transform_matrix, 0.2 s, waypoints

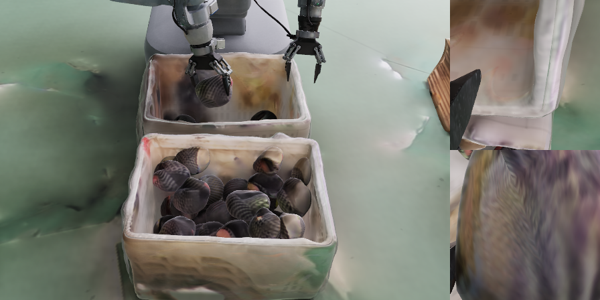R 426 -20 369, 17 21 -96, 44 86 27, 91. L 309 247 331, 42 -7 -90, -2 100 -9, 81. Camera 1452 -21 1149, -72 3 -70, 2 100 2
right matrix: -0.882 0.438 0.174 0.426 0.468 0.858 0.211 -0.020 -0.057 0.268 -0.962 0.369; gripper: 0.091
left matrix: -0.907 -0.019 0.420 0.309 -0.056 0.996 -0.075 0.247 -0.417 -0.091 -0.904 0.331; gripper: 0.081

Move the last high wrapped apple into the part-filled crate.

right matrix: -0.929 0.341 0.146 0.326 0.364 0.912 0.188 -0.018 -0.069 0.227 -0.971 0.319; gripper: 0.052
left matrix: -0.908 -0.022 0.419 0.305 -0.059 0.995 -0.075 0.251 -0.415 -0.093 -0.905 0.329; gripper: 0.080
